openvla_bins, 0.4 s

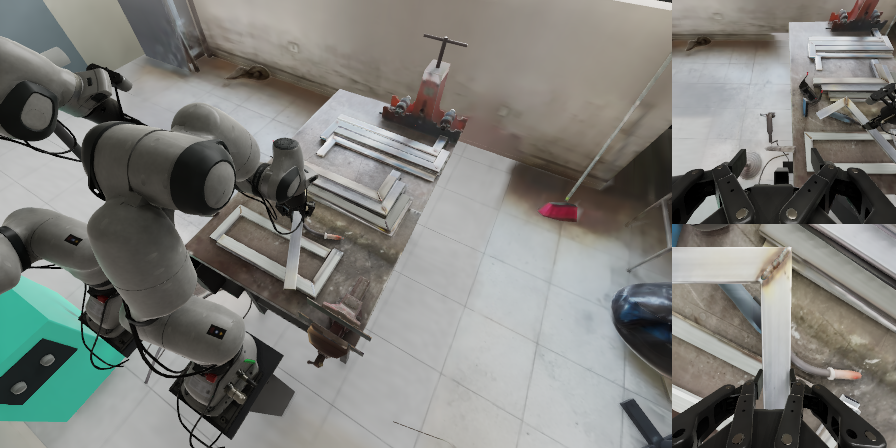R -142 -18 1091, -1 58 82, 100 3 0, 40. L -549 -268 862, 25 13 96, 87 40 -28, 89. Camera 971, 0 -56 -83

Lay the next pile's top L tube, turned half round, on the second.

103 125 132 128 93 79 85 128 128 128 128 128 128 255
